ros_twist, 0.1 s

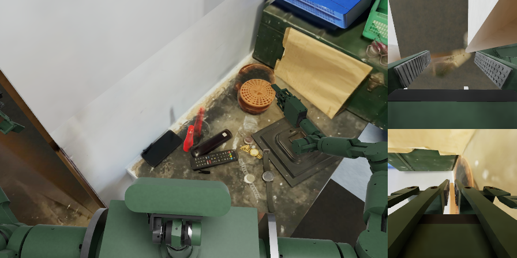R 787 -343 65, 90 37 -22, -21 -8 -97, 11. L 343 504 417, 30 -2 -95, -64 -74 -19, 85. Camera -123 -34 1145, 53 3 -85, 5 -100 0

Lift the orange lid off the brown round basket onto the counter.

right_twist: {linear: {x: 0.000, y: 0.003, z: 0.019}, angular: {x: 0.00, y: 0.00, z: 0.00}}
right_gripper: {position: 0.001}
left_twist: {linear: {x: 0.000, y: 0.000, z: 0.000}, angular: {x: 0.00, y: 0.00, z: 0.00}}
left_gripper: {position: 0.085}
